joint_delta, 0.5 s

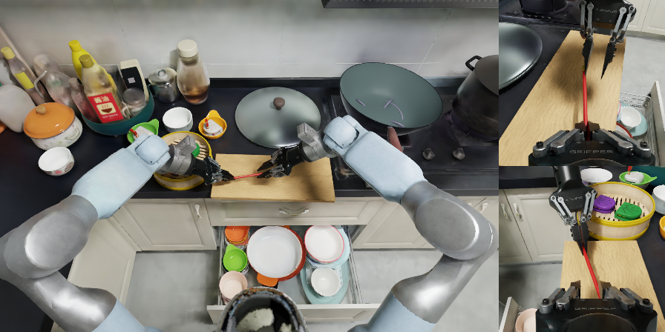R joints -100 -63 62 79 101 -4 -60, 543 -17 87, 3 73 -68, 100 -5 0, 27. L joints 90 62 -48 -89 -107 2 52, 539 71 63, 17 -70 -69, -97 -23 -1, 6. Camera 2 18 891, 58 0 -82, 0 -100 0

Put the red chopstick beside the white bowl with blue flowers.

R500500500500500500500501 L338452568305390587278494
